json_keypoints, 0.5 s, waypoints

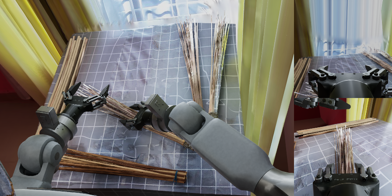R 504 138 23, 38 78 -49, 90 -43 1, 57. L 536 209 159, 95 -16 -26, -16 -99 3, 102. Camera -11 -189 858, 55 25 -79, 13 -97 -21
{"right": {"points": [458.7, 44.5, 82.0, 470.0, 155.1, 22.7, 539.0, 121.8, 23.3]}, "left": {"points": [421.8, 228.5, 189.5, 526.5, 149.1, 160.4, 545.9, 269.3, 157.1]}}

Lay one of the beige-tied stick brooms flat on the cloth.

{"right": {"points": [459.1, 40.5, 79.5, 489.5, 141.7, 19.9, 521.1, 126.1, 20.0]}}
